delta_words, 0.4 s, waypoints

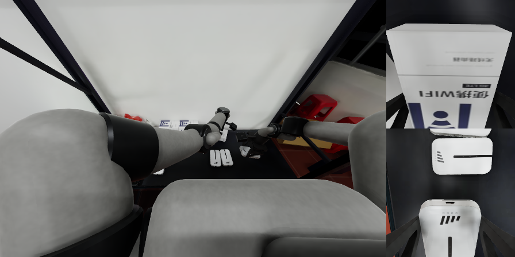R 284 493 319, -26 97 0, 0 0 100, 63. L 174 573 524, -3 100 2, -34 1 -94, 89. Base. Camera 608, 0 72 70, 100 0 0

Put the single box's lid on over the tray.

R right 2 away 1 tipaway 0 close 5 L right 9 down 3 near 4 tipnear 1 cw 1 open 1 B500500500
